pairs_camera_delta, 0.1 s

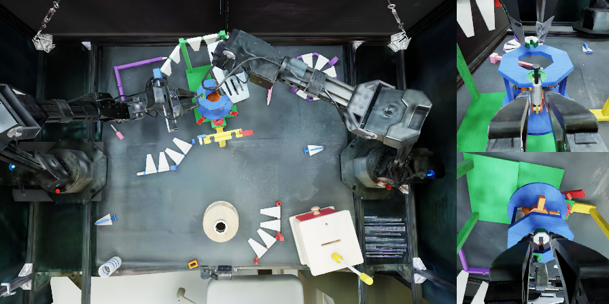R -19 -172 711, -12 12 99, 39 92 -7, 17. L -80 -152 757, 97 -19 17, 21 97 -8, 11. Camera 857, 2 -9 -100

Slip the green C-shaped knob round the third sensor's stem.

R: position x=-10 y=+2 z=-9 rotation rx=+0.4 ry=-1.1 rz=+2.6 grip=-17 | L: position x=+0 y=+0 z=+0 rotation rx=-0.1 ry=+0.1 rz=+0.0 grip=-11
